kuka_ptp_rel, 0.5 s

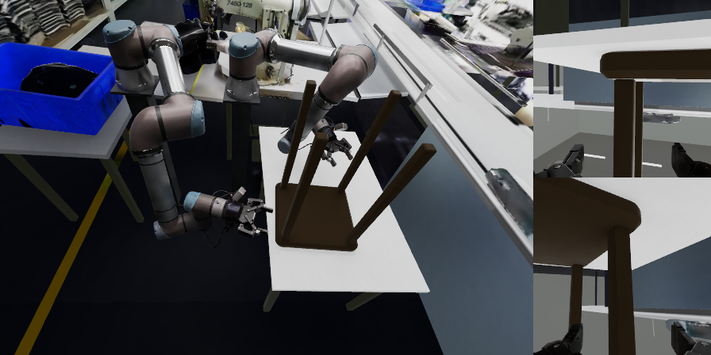R joints -38 -9 119 -275 -114 9, -316 -677 17, -87 -44 -23, 45 -89 4, 88. L joints 291 11 52 -245 -35 2, -573 -358 -47, -26 -97 2, 97 -26 0, 88. Camera -1012 -243 724, 64 -11 -76, -3 -99 11

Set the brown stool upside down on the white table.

END
